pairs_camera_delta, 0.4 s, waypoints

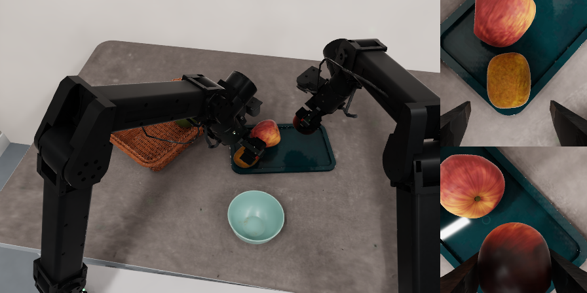R 220 -60 869, -30 47 83, 66 -53 54, 57. L 49 4 821, 32 37 87, 71 52 -48, 71. Camera 722, 0 -63 -78

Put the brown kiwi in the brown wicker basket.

R: rotation rx=-0.1 ry=+0.0 rz=+0.0 grip=-41 | L: position x=+20 y=+23 z=+60 rotation rx=+1.3 ry=-2.1 rz=+0.5 grip=-1
